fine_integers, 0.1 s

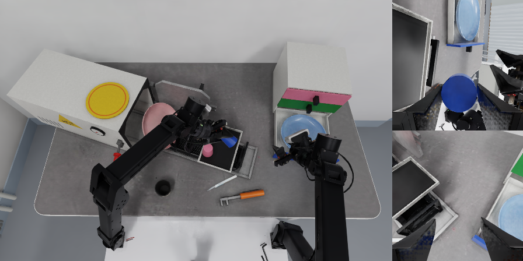R 306 -295 205, 64 34 -69, 45 -89 -3, 53. L 329 -101 211, -2 -83 -56, -4 -56 83, 40. Camera -3 3 982, 42 0 -91, 0 -100 0
30612,-29473,20491,-26397,-6094,-11253,5256,32925,-10122,21106,21628,-551,12,3959

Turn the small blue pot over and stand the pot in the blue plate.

29556,-27859,22722,-24026,-6249,-12606,5824,32678,-11416,22536,19942,91,-897,3280
